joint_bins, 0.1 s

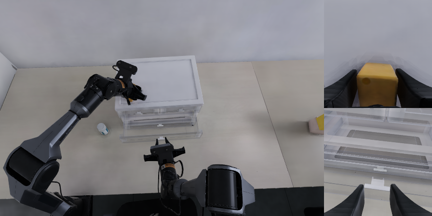R joints 73 105 -30 84 -60 -25, 232 -56 105, 89 10 -44, 14 -99 5, 29. L joints -35 103 -91 1 48 0, 409 46 244, 48 -29 -83, -52 -85 0, 43. Camera -4 -49 888, 45 -2 -89, -4 -100 0

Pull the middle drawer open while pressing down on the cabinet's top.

137 128 128 137 125 127 0 128 128 128 128 128 128 114
